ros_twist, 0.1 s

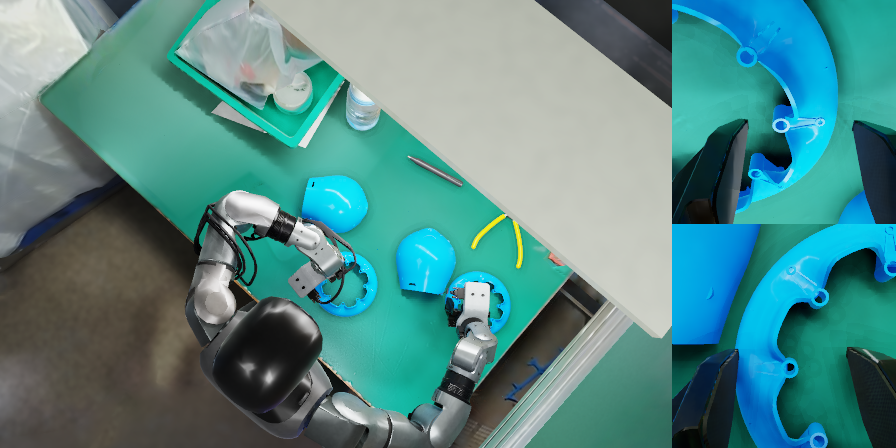R 319 -234 21, 39 29 -87, 53 -85 -5, 48. L 205 44 26, 3 0 -100, 23 97 1, 47. Camera 153 -15 1171, 11 9 -99, 62 -79 0

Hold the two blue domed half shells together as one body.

right_twist: {linear: {x: -0.003, y: -0.001, z: 0.007}, angular: {x: 0.00, y: 0.00, z: 0.00}}
right_gripper: {position: 0.048}
left_twist: {linear: {x: -0.001, y: 0.003, z: 0.027}, angular: {x: 0.00, y: 0.00, z: 0.00}}
left_gripper: {position: 0.048}
